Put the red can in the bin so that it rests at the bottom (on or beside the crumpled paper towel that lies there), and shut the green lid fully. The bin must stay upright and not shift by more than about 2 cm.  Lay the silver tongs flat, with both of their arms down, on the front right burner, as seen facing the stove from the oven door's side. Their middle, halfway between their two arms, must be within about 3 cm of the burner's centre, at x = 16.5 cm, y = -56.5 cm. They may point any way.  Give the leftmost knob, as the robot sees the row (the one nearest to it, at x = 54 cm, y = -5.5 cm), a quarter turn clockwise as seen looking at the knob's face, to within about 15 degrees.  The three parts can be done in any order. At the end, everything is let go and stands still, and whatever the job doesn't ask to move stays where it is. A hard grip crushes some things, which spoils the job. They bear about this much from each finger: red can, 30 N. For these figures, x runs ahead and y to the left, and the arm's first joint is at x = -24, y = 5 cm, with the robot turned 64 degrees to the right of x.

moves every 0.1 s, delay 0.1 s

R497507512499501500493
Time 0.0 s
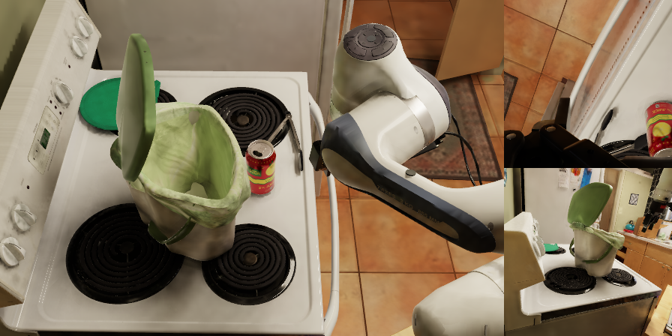C549 R542707430507597523407514466086e605648317

R495514523498502501493
R492521535497503501482
R491525544496504501488
R491527548495505501491
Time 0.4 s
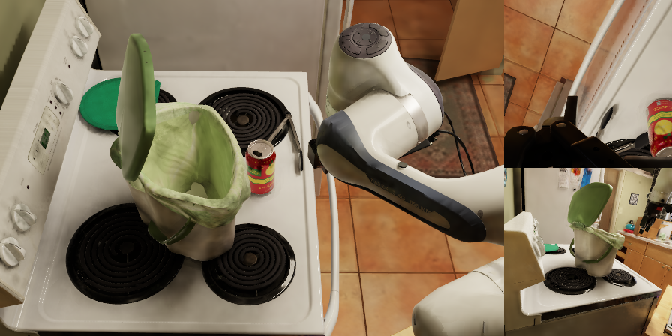C549 R540711436506598521407513466067e602645321

R493518538496504501500
R492516539496504501488
R491515540497504501488
R491517544497504501490
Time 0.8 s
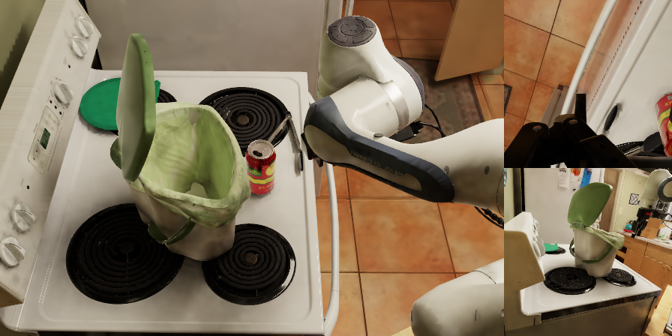C549 R537718446505598517406510469055e595638332

R493514536498503501500
R493516539498504501492
R493517541498504501492
R492519545497504501494
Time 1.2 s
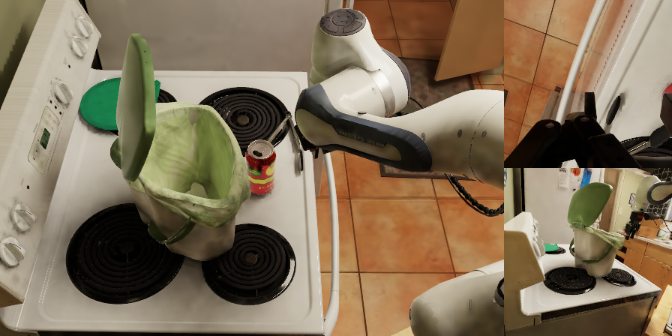C549 R535724456504599514405508471047e590634344

R494515537498504500500
R493516540497504500500
R492518542497504501500
R491520546497504501500
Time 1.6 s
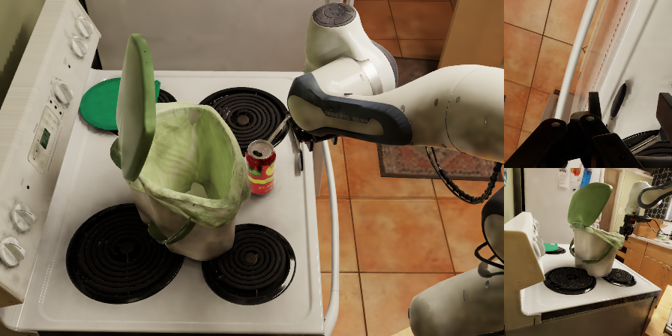C549 R533729465503599511404506473047e586632356

R494516538498504501500
R493517540498504500500
R493518542498504500500
R491520546498504501500
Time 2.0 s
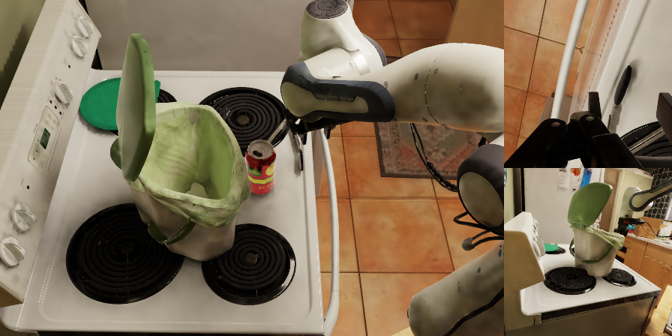C549 R531735475503600507403504476047e582632369

R494516538498504501500
R494518540498504501500
R493519542498504500500
R492519544498504500500
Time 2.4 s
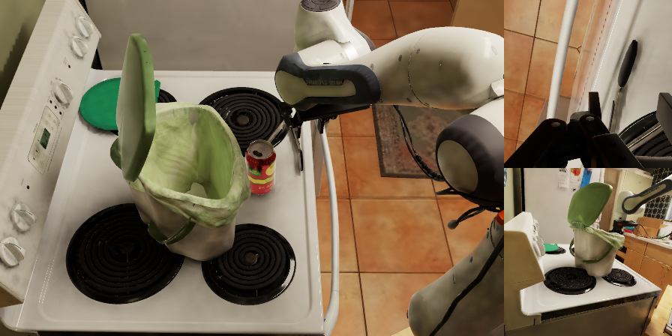C549 R529742486501600504402502479047e578635382

R493516538498504500500
R494515535498504500500
R496512532498503500500
R497510528499503500500
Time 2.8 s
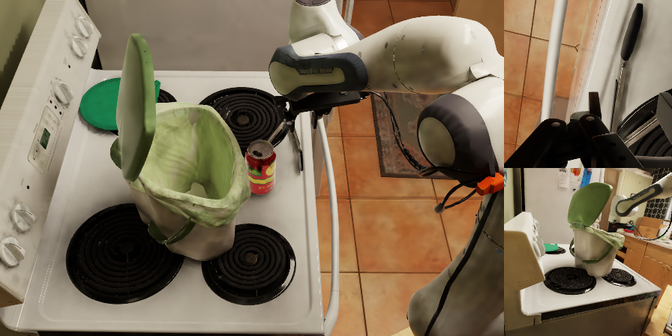C549 R526747495500600502402500481047e576638392

R498508524499503500500
R500506520
R500504517
R501503515499502499500
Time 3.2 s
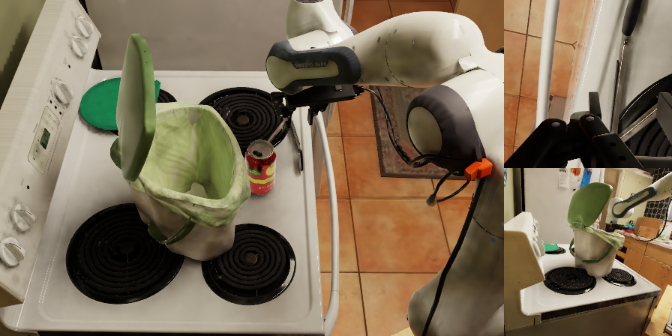C549 R525749499499600501402499482047e575640397

R502503513
R502503513
R503503512498502499500
R503501509498502498500
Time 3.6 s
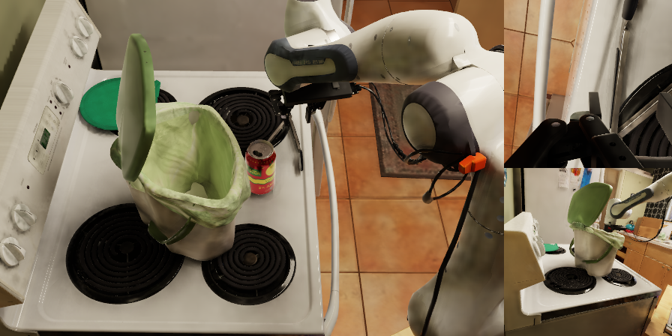C549 R524751502499600501402499483047e574642400

R504500506498502498500
R505498503
R505497502
R506497501
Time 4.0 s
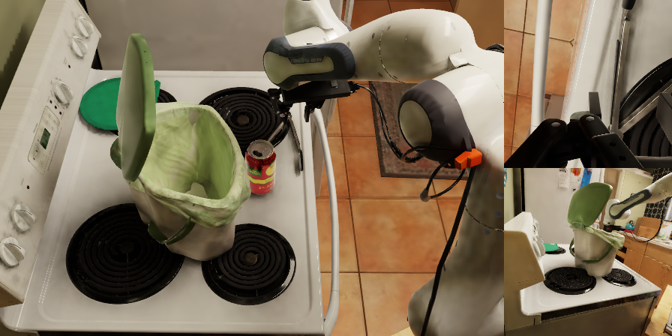C549 R524752504498600501401499483047e574643402

R506497501
R505498501
R503499501
hold
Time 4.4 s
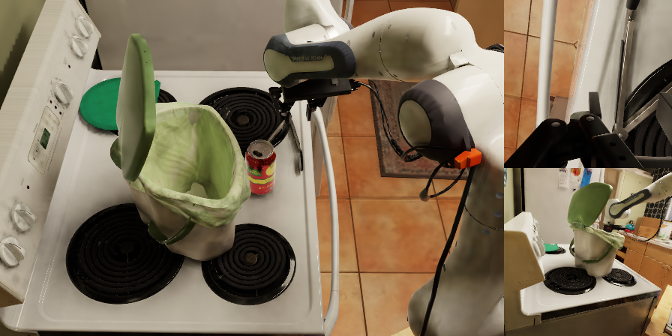C549 R525751504500600500401500484047e574643402

hold
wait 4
R500504491
R500509483
R500520480
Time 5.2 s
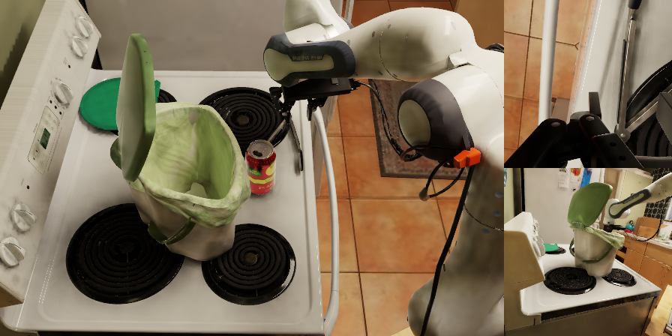C549 R526752503501600499401500484047e574643403

R499529480
R498530485
R497529490503499501500
R497524495503499502500
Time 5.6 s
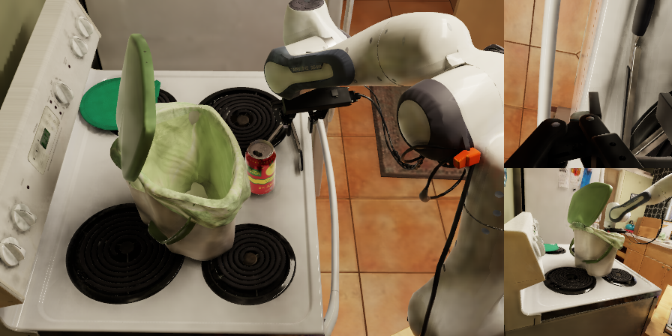C549 R526759499501600497401501484047e574644403

R496518497503499502500
R496512498503499502500
R497508498503499501500
R497505498503499501500
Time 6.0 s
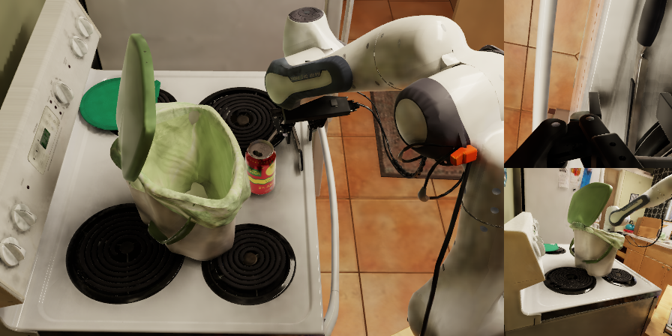C549 R526764499501600497401501484047e573645405

R497504498503500501500
R497503497503500501460
R497503497503500501460
R497503497503499501460
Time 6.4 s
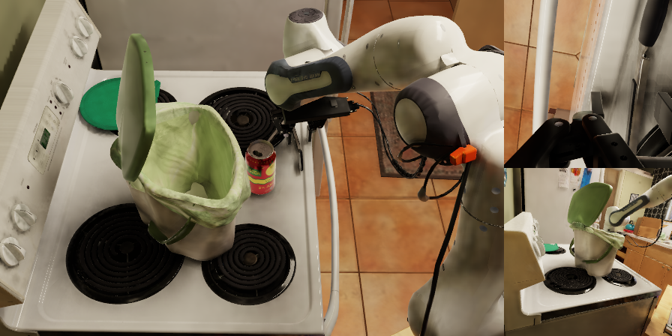C549 R526764499501600498401501484029e573645405

R496503497503499502466
R497502497502500501476
R499500497501500501486
R500499497501500501490
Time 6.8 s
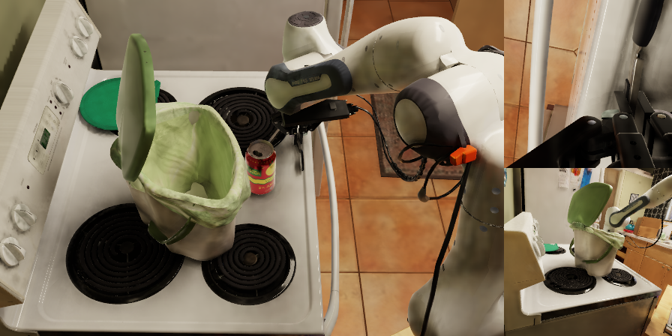C549 R525765499500600499401500484010e573644404

R500499497501500500490
R500499496500500500490
R500499496
R501499497
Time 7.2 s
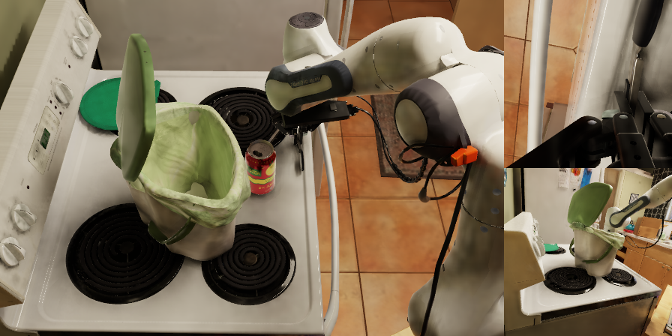C549 R525765499500600500401500484010e573644404

R501499498
R501499498
R500491499
R500482499
R501466499
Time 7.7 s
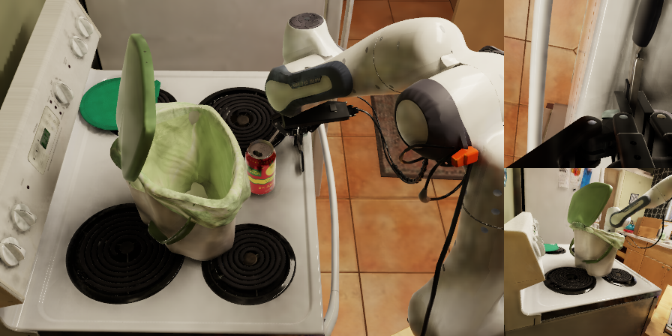C549 R525763499500600501401500483009e574643402

R501451499
R501457500
R499469501
R498484501
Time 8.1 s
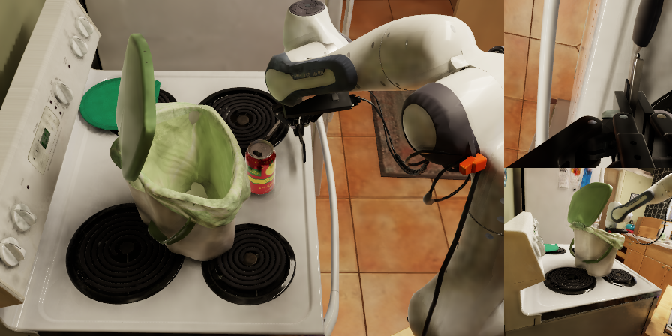C549 R526753498501600502401501484009e574641399

R498494502
R498498503
R498499504
R498500505
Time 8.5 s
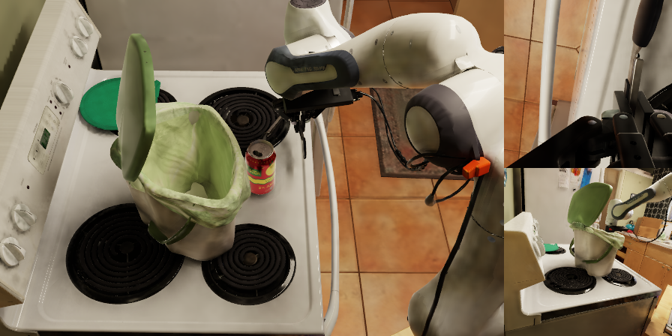C549 R526751497501600500401501484009e575641398

R499502505
R499502504
R500502502
hold
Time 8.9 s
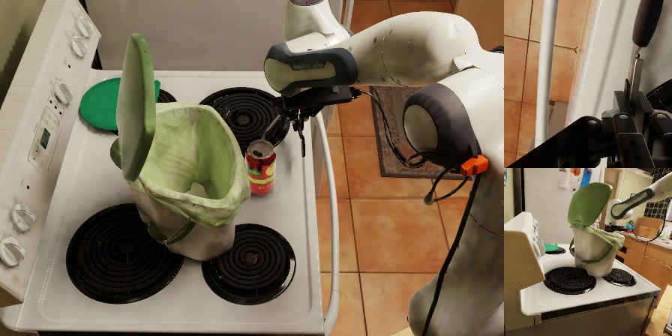C549 R525752498500600499401500484009e574641399

hold
hold
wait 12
R493497508500496500490
R486495516500492500490
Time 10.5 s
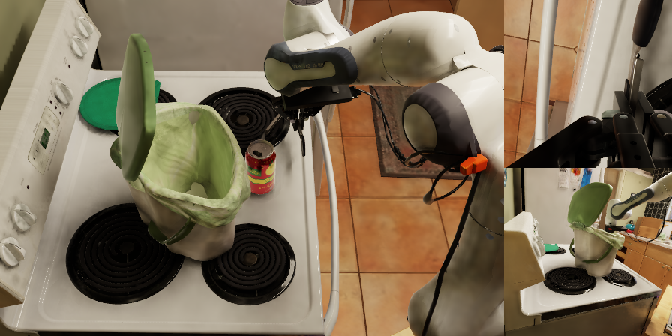C549 R525752499500600500401500483009e574642400

R476493527500488500490
R469495536500485500490
R468500538500486500490
R465506540500485499490
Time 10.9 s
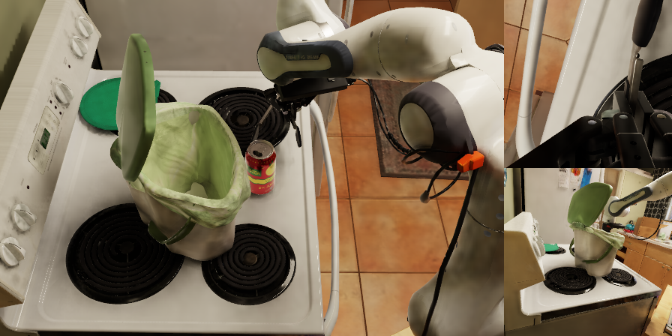C549 R518747504498600500404498471009e573644403

R463510541500484498490
R464512538500485497490
R461516537500484497490
R461519536500483498490
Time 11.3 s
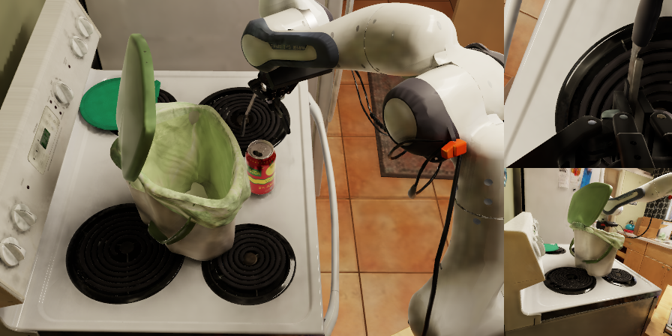C549 R509747512498600500410498457009e569651411

R464520533501485498490
R473526527501489498490
R482529522501494497490
R489530517501497497490
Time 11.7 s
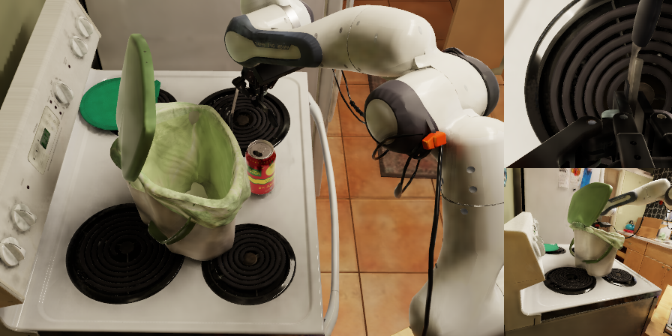C549 R501751518498600499416498446009e565658418

R492527514501498497490
R494523512501498497490
R495520510502498497490
R496519509502499498490
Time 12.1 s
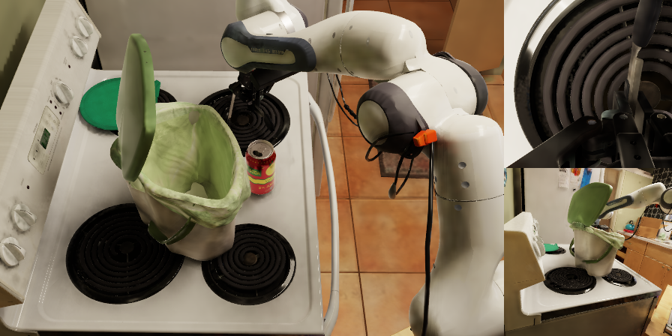C549 R499757519498600498416497446009e563662422

R496519508502499498490
R496518509502499498490
R496518509503499498490
R496517510503499498490
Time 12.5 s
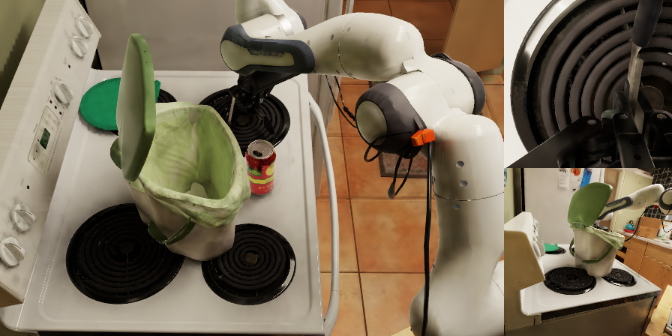C549 R500759519498600497416497446009e563663422

R496515510503499498490
R496513510504499498490
R496512511504499498490
R496511511504499498490
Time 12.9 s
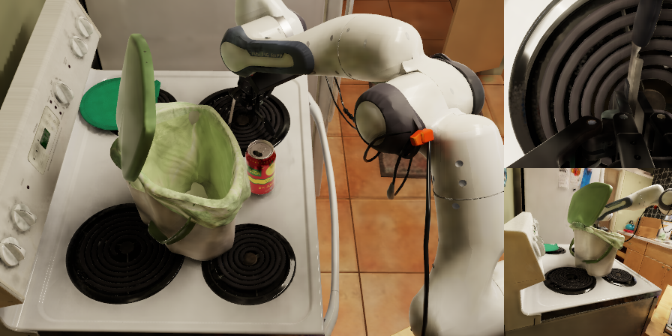C549 R500760519499600497416497445010e563664423

R495511510504499499490
R496511509503500499490
R498508507
R500504505
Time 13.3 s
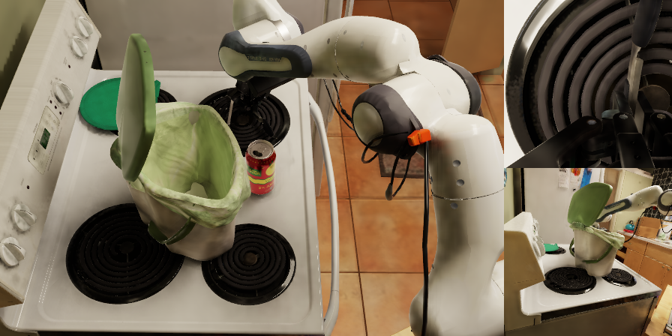C549 R498762521500600499417499444010e562665423

R500500503
hold
hold
hold
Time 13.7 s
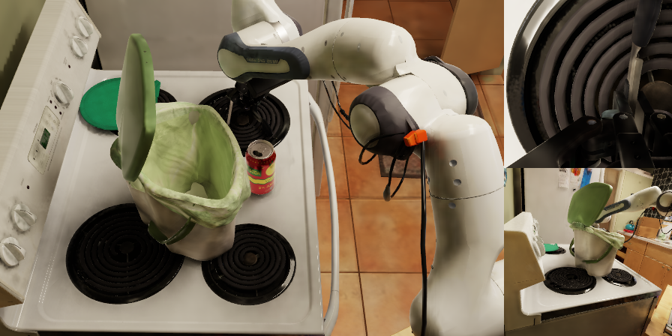C549 R498763522500600500417500445010e561666424

hold
hold
hold
hold
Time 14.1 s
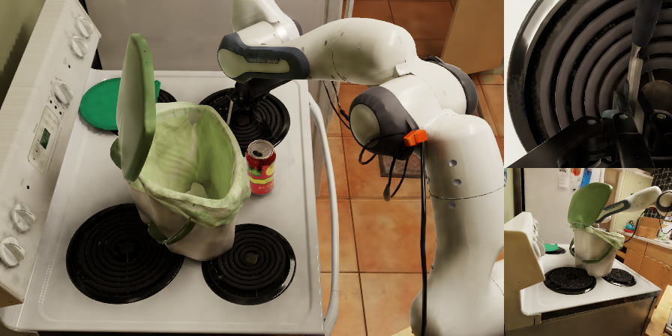C549 R498763522500600500416500445009e561666424

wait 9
R501499498500499500538
R501499498500499500538
R501499498500499500538
R501500498500499500528
